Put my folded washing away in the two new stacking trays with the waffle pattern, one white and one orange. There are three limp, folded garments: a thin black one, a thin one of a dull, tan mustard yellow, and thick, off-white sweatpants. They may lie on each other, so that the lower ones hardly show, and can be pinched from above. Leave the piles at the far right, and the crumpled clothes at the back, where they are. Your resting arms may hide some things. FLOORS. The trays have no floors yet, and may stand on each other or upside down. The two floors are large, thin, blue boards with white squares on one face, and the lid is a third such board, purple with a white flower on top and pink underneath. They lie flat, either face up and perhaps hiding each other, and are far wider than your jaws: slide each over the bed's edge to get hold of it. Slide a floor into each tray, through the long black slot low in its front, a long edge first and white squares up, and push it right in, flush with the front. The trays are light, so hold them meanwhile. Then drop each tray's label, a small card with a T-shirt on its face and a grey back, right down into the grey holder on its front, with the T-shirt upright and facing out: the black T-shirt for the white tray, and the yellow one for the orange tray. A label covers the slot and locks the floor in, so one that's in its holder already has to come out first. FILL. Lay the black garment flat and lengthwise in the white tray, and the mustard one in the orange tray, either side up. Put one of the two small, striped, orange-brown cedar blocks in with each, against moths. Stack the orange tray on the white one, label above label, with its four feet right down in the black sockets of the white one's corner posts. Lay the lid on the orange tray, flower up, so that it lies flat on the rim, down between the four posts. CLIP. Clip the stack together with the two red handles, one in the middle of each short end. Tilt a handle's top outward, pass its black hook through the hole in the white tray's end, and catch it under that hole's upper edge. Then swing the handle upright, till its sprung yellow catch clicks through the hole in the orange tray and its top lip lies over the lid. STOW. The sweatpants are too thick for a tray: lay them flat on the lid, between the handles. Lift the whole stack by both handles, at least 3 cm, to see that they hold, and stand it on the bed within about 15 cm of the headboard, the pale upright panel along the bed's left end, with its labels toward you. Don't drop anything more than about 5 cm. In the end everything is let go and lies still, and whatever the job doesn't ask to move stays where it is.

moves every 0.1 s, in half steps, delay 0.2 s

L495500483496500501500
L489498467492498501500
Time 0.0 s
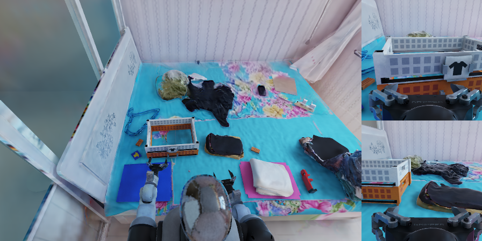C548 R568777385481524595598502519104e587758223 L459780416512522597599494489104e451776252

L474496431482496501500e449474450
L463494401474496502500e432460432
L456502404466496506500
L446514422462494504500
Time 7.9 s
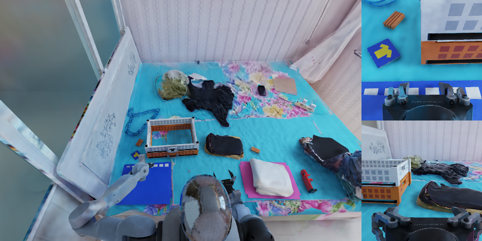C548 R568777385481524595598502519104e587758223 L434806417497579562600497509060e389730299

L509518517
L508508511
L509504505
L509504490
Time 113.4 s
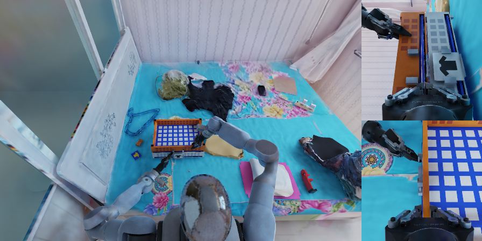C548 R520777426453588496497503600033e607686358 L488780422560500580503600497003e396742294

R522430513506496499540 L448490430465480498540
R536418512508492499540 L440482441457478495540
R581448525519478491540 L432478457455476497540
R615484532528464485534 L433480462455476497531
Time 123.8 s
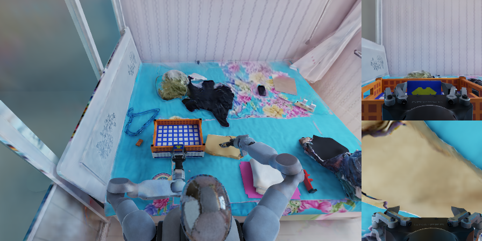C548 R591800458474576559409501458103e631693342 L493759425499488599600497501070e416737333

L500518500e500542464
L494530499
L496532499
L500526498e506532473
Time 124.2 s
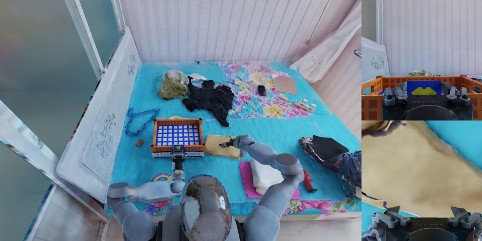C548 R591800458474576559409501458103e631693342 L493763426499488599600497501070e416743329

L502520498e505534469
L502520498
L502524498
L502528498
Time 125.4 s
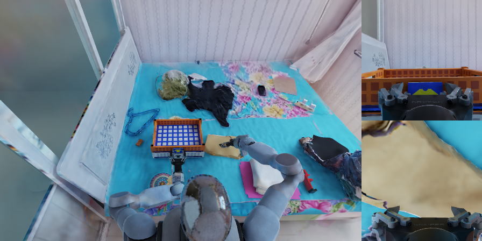C548 R591800458474576559409501458103e631693342 L492770426499487599600497501087e417752320

L504500499
hold
hold
hold
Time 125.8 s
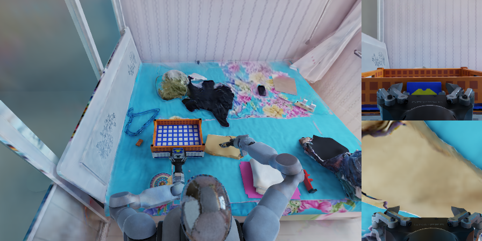C548 R591800458474576559409501458103e631693342 L493770425499487599600496501087e418752320

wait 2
R500506498
R499512494500498500500
R501516492
R503512493498498498500
R504512497
R502514502
R502516500
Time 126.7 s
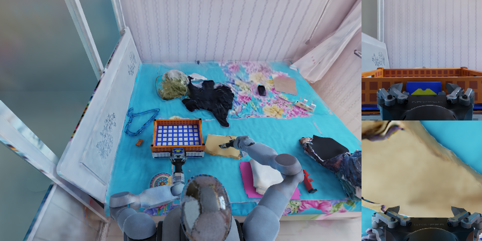C548 R591803457473577558410501457103e630694342 L493770425499487599600496501087e418752320

R504516497
R502516500
R502516498
R502516498
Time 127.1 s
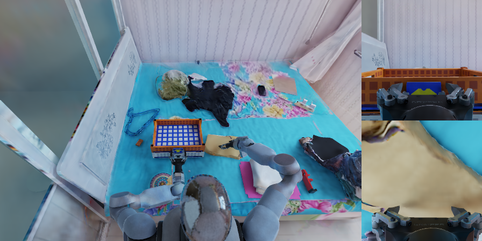C548 R591805457473577558410501457103e630695343 L493770425499487599600496501087e418752320

R504518499
R504518497
R505522495
R505524493
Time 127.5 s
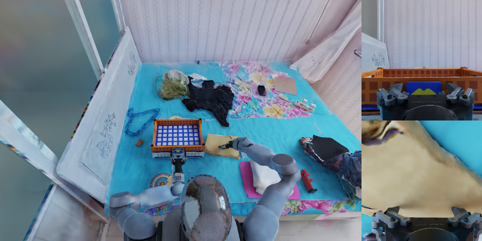C548 R590807458473576559410501457103e629696343 L493770425499487599600496501087e418752320

R500500500500500500500
R500500500
hold
R502504498
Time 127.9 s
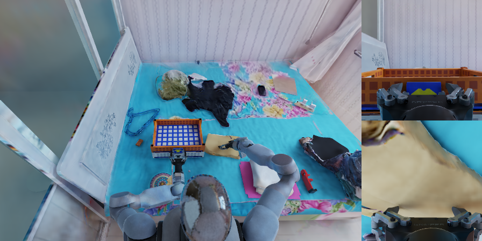C548 R590807458473576559410501457104e629697344 L493770425499487599600496501087e418752320

R502504498500500500460
R502506498500500500460
R504506497500500500460
R505508493498500498460
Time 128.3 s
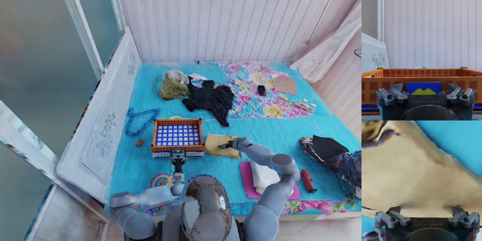C548 R590806458472576559410501457094e629697344 L493770425499487599600496501087e418752320

R505506493498500498460
R505506493500500498460
R505506495
R503506493
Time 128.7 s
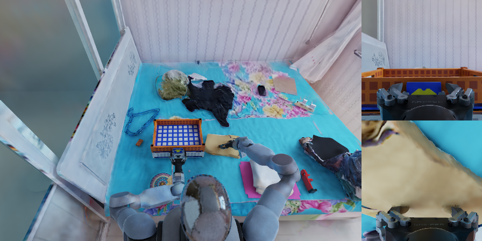C548 R590806458472576559410501457094e629697343 L493770425499487599600496501087e418752320

R505506495
R505506495
R503506495
R503506495
R503506495
R503506495
R505488493 L499490484
R507472491496500499490 L501482469
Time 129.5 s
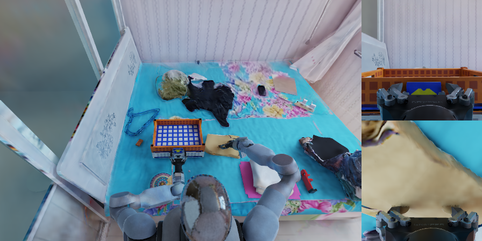C548 R590806458472575560410501456094e630696343 L493770425499487599600496501087e417752320

R507442495 L487466468494502501500
R501412504500500500490 L467456475490504504500e451484460
R497378507 L431446511483506505500e419454455
R490350514 L397458539470508503500
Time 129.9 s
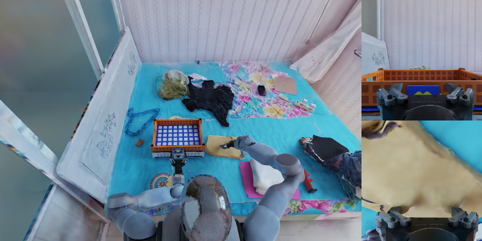C548 R593799455474579556410501457094e632690340 L492764420501491600600497499087e411748317

R487332520507500503490 L372460560468508505500
R487330518507500503490e522450464 L371468564469510507500
R478342516507498503490e514454471 L367480565467510508500
R468352517507498503490 L361480566467508508500e446420458
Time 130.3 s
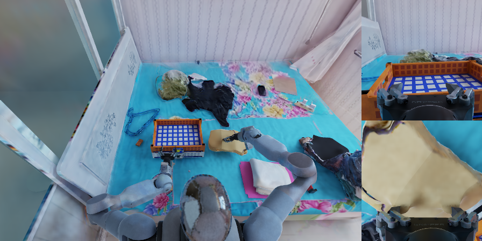C548 R593772454475579555410501457094e636680334 L471761430509518598600498491087e396733310

R443378513505496503490 L359482568467508508500e465438469
R424396517506496501490 L355484569467508508500
R391430516506494501490 L349486570467506508475
R373450515504492501490e452460538 L349486570465506508475
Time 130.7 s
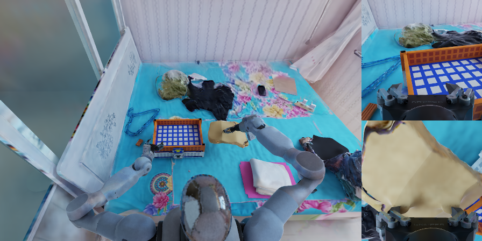C548 R585751456474579556410501456094e635672333 L448761443517544588598499481087e387719306

R356472512502490502490e439460549 L361504564469504507482
R357476516504492501490 L380518560472502505495
R354480514504492501490 L412560543474504502500
R350482515504492501490 L421576537480502503500e525482555
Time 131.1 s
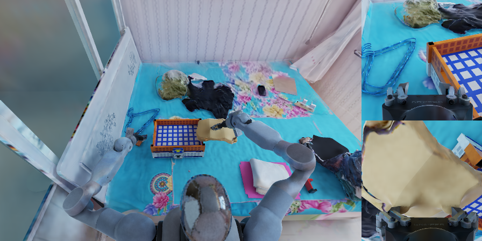C548 R559747457471579555412501452094e625667341 L424764455520564574597498475063e388712312

R349480517505492503490 L441608522484500503500e524494545
R351480517505492503490e407480548 L456618515490500504500
R353480516505494503490e400480543 L469612507492500503500
R357478518504494501490 L476598502492500501500
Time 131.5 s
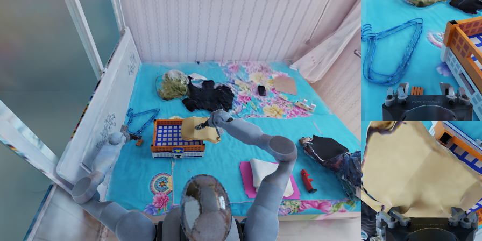C548 R529747458467578553415500447094e609666352 L413782462521571567596497473063e393712322

R357480520504494501490 L482564503
R355482516502494502490 L486542500
R403530512 L494518499
R454580514 L499508496e501484508
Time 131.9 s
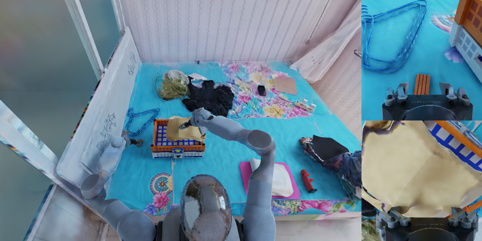C548 R501747460466579551418501443094e591667359 L409796463520573565596497473063e397715327

R496610511 Le499480508
R492600503 L494498499
R490572504 L492498499
R490558504 L492498499
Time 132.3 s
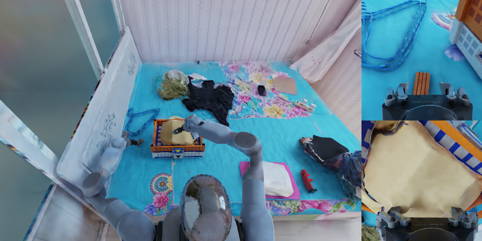C548 R496767461465578552418501443094e583676363 L410797463521574564596497473063e398714328

R489534506e499538506 L493500497
R491520508e503532504 L495500497
R493504505 L496500499e499486504
R493490507 L494498499e499486504
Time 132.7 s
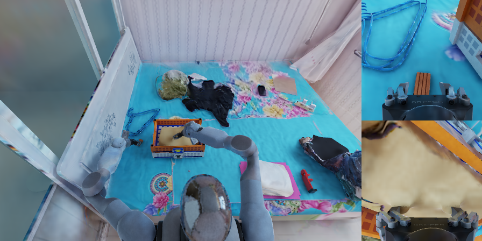C548 R496778461466578552418502443094e582683365 L410797463521574564596497473063e398714328

R491484508503500504514 L492498499
R491486508503498504510 L494498499
R491486508503500504508 L500502500
R495488505
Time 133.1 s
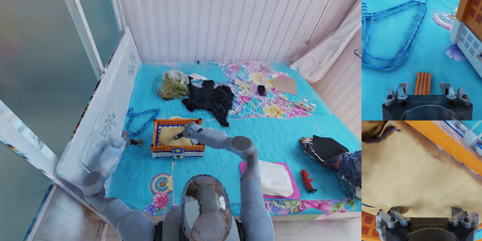C548 R496779461465578552418501442100e582685365 L409797463520574564596497473063e398713328

R494490503
R494494501
R496494501
hold
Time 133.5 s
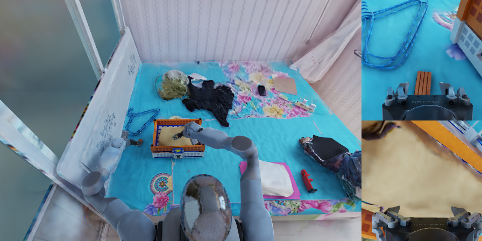C548 R496777461464577552418501443103e582685365 L409797462520574564596497473063e397712328

hold
hold
hold
hold
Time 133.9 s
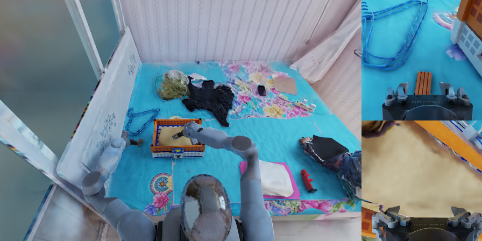C548 R495777462464577552418501443103e582685365 L409797463520574564596497473063e398713328

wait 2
L503516506
L504528512
L510536509
L507524503
L505520503
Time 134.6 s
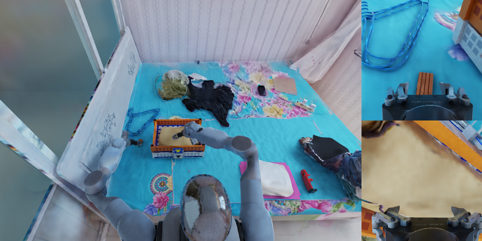C548 R495777461464577552418501443103e583685365 L409800465520573565596497474063e399714330

L505520505498500500500
L509522503
L507520503
L507520503e511498514
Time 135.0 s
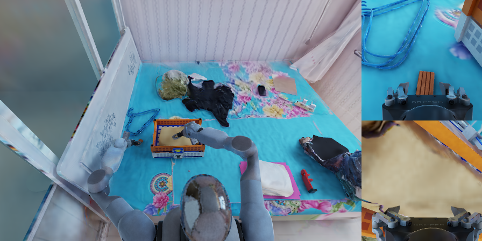C548 R495777461464577552418501443103e583685365 L409803466520574565597497474063e402715332

L509520503e512498514
L505514503
L505506503500500500460
L506504501500500500460
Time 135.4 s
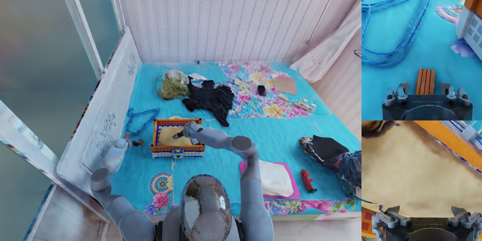C548 R495777462464577552418501443103e583685365 L409806466519574564597497474063e403715334

L508504499500500500460
L508504499500500498465
L508504499498502498465
L506504499498502498465
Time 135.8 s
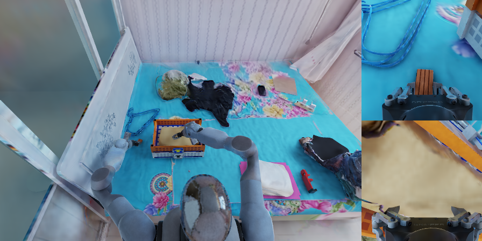C548 R495777462464577552418501443103e583685365 L410806467519574565597497475036e404716334

L504502499
L504502497
L504502497
L504502497
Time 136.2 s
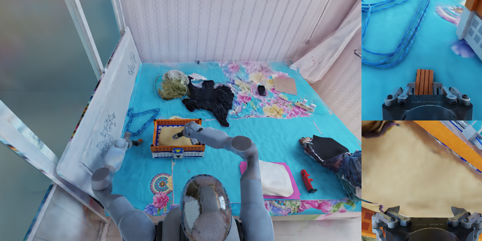C548 R495777462464577552418501443103e583683365 L410806467520574564597496474036e404715334

L504502497
L504502499
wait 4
R502482498 L502482500
R503464493 L502464500
R514428486 L508422501502504502490
R522408476500502498500 L504388499504508501490
R567436463500516500500 L523370502504514499490
R604480444500526500500 L531374501504516499490
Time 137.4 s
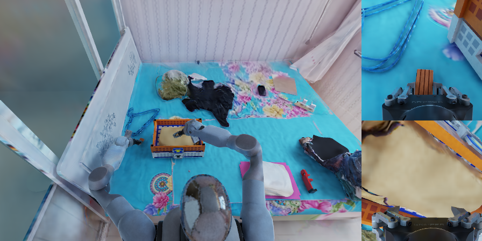C548 R499764459466577553417501444103e590678362 L415795466523575562595496469036e401710333

R626514430498530498500 L531374501504518501490
R616508428498530500500e604504454 L528376497504518501490
R616504428498530500500e599510451 L532382499504518499490
R616506430498530500500 L536390498504518499490
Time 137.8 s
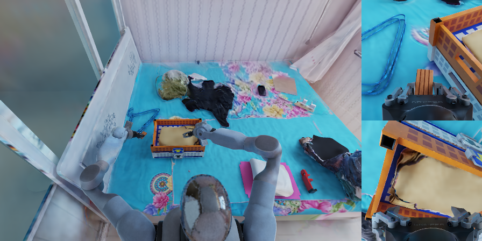C548 R528761448481577561405502468103e611673353 L426770465533575557589496454036e398699332

R616504432498528500500 L544412499504522501490
R619504434500530500500 L558430496504528499490e515450516
R623504435500532500500 L576456495502534500490e525456528
R619506434498530500500e576528431 L578472495502536502490
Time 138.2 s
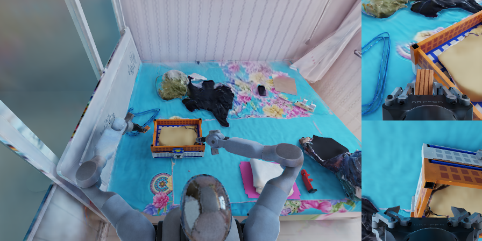C548 R551761437494577564401501489103e627675342 L437756463543574552580495441036e399692334

R623504437498532500500e573534425 L585490496502536502490
R619506438498532500500 L586498496502538502490
R619504438498530500500 L588510493502538500490
R622504439500532500500 L586518496502538500490
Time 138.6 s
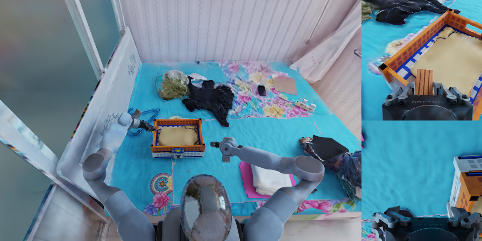C548 R577762425510577563401502513103e641679327 L457754461555575537560496420036e407688341

R622510439500532500500 L578532495502534500490
R620516440500530500500e542538414 L572536496502530500490
R622524441500532500500e537540415 L540546499500518500490
R618532440498532502500 L519552505502508500490
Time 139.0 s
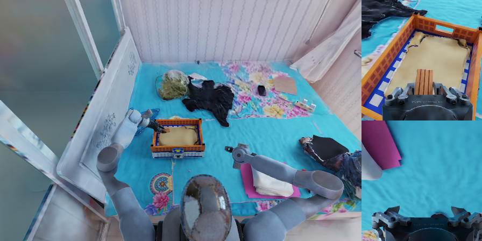C548 R603763413524577560407502536103e651683311 L476760459563574522537496407036e417690349

R616540442498530500500 L499556504
R618548444498530500500 L497558505
R618558442498530500500 L497544505
R621562446500532500500 L497534505
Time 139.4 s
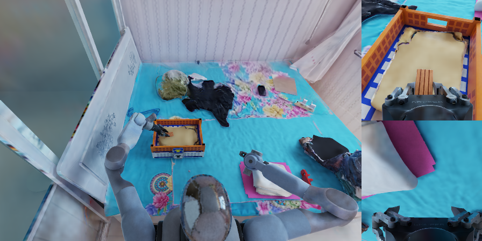C548 R627770401536577553417501556103e656689295 L479771459564574520533496406036e422695352

R614566445498530498500 L495512507
R614566445498530498500 L497502507
R598556453498526500500 L497496507502500500518
R583548460498522500500 L497494507502500500518
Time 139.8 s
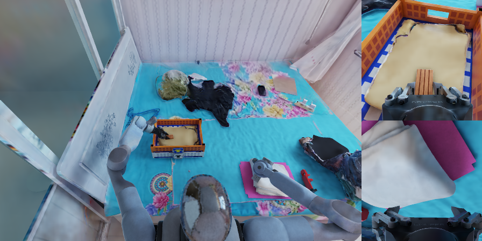C548 R650781391547577544431501573103e657691285 L479776459564574519533496406036e423698353

R555532475498514500500 L497496507502500500516
R535524480498508498500 L497496507502500500506
R517512491 L499496504
R507508495
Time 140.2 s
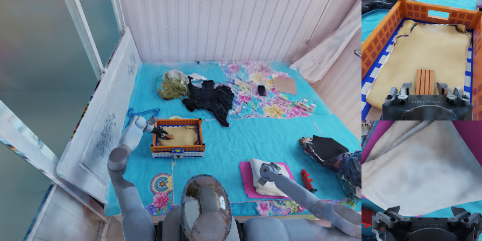C548 R662788386552577538440501580103e658692282 L478775459564574520533497406053e423698353

hold
hold
hold
hold
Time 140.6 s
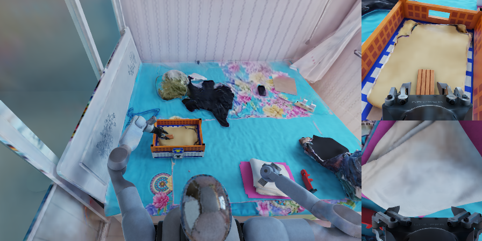C548 R663789385552577537440502580103e658692282 L478775460564574520533497406053e423698353

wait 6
R498506498
R497510496
R499512496
R500514498
R502514500
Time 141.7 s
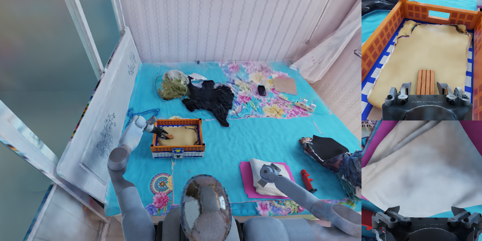C548 R663791384552577537440502580103e658692283 L478775460564574520533497406053e423698353

R502514500
R500516498
R500500500
R500500500500500500500
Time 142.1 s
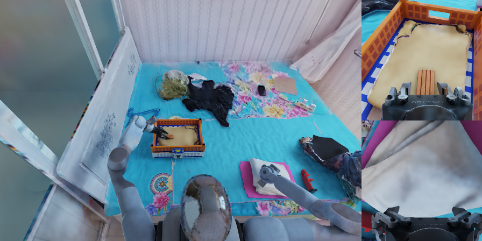C548 R663792386552576538440501580104e658692284 L478775460564574520533497406053e423698353

hold
hold
R500502498500500500460
R500502498500500500460
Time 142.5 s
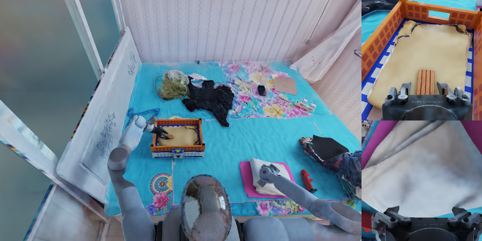C548 R663792386552576538440501580104e658692284 L478775460564574520533497406053e423698353

R501502496500500500460
R502500498500502500460
R502500498500502500460
R502500498500500500460
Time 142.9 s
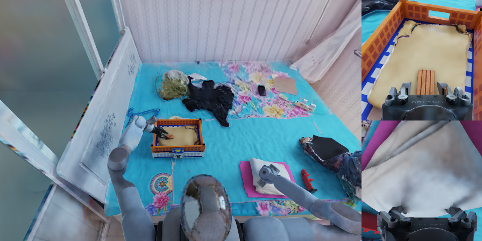C548 R663792386552576539440501580092e658692284 L478775460564574520533497406053e423698353

hold
hold
hold
hold
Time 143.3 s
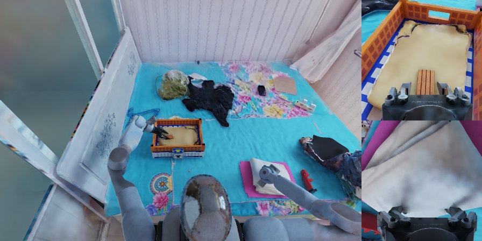C548 R663792386552576539440501580092e658692284 L478775460564574520533497406053e423698353

R500484498498502500490 L493484497
R501468496 L485466494
R500432500 L462444488500492500500
R498406500500500502490 L437432484500484500500
R476412536502502502490 L422434470500468500500
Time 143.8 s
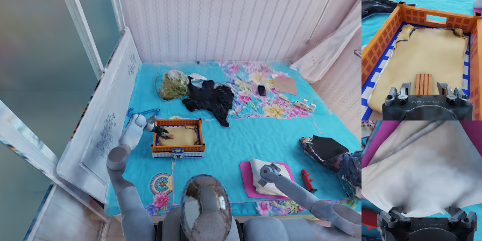C548 R663786383553577536441503580092e658692283 L477769458564574520534497406053e418695349

R452424579506504501490 L414442459500454500500
R429456609506504499490 L412460446500450498500
R426480618506506499490 L418468445500450498500
R419492623504506499490 L417484441500450498500
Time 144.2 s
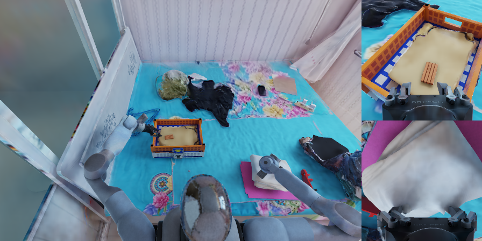C548 R656774393553578533444503583092e656690292 L458757453554574539562497421053e400689334

R425492620502508500490e447502645 L414490445500448500500
R425492622504508499490e435510636 L414506443498448500500
R425496620504510499490 L414512443500450500500
R425494620502510500490 L407526442498450500500
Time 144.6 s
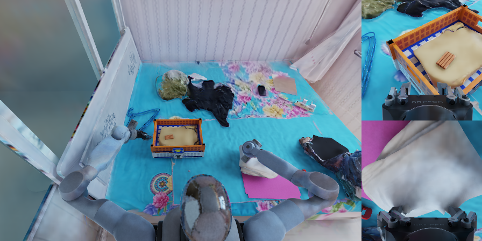C548 R636775419555578530449503586091e643689325 L436755442533574559589497455053e386689312

R425492622504510499490 L410534444498450500500
R427490622504510499490 L427534453498458500500
R427494620504510501490 L442534457498466498500
R430494617504510501490e366508587 L459524470498476500500
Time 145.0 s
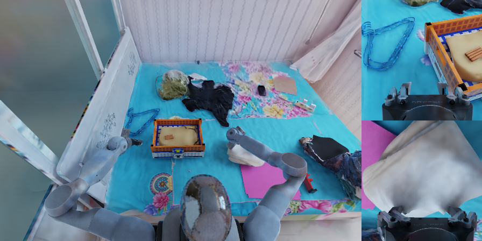C548 R622775439557577527453503588091e625691345 L421759433513574566599497484053e382689302

R434500612504512499490e351516579 L470518479498486500500e495492485
R466528575504508497490 L484510488500494500500e498488490
R497564531504506499490 L486506490
R518576501 L491504493
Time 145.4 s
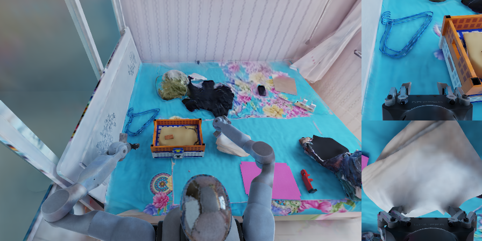C548 R606778460558577526457501590091e603695360 L416762429506574567600497494053e381689298

R503564504 L491504493
R495538509 L489504494
R495530505 L489504494
R495516507 L493504495
